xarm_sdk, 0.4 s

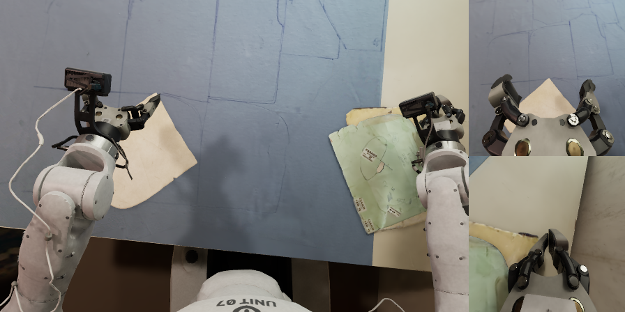R 463 -456 26, 83 -21 -52, 22 -73 65, 0. L 456 248 182, 80 -12 -59, -14 -99 0, 120. Camera 300 -2 865, 4 4 -100, 0 -100 -4
right.set_servo_cartesian([463.3, -455.9, 26.1, 128.5, -33.7, 51.9])
right.set_gripper_position(0)
left.set_servo_cartesian([455.7, 247.6, 181.6, 179.5, -54.0, -7.7])
left.set_gripper_position(850)

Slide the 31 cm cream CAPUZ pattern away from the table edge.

right.set_servo_cartesian([463.8, -455.5, 21.0, 128.5, -33.8, 51.9])
